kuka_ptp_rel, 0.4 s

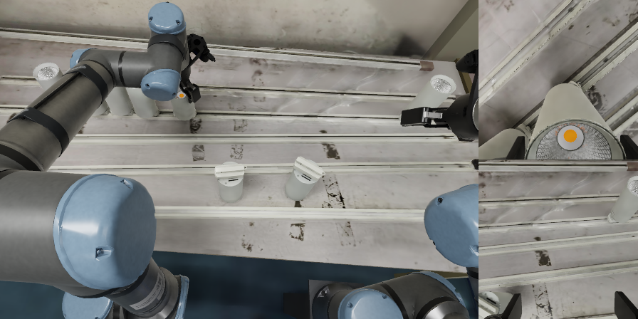R joints -73 -53 -112 -78 81 16, 370 -374 413, 47 -3 -88, -2 -100 2, 88. L joints -89 -101 -102 -58 95 40, 589 199 180, 16 9 -98, -62 -77 -17, 88. Camera 35 -9 892, 42 2 -91, 7 -100 2

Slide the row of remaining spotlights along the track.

L: PTP_REL {A1 0.00, A2 -0.02, A3 -0.06, A4 0.06, A5 -0.01, A6 0.00}
L: GRIP(46.5)
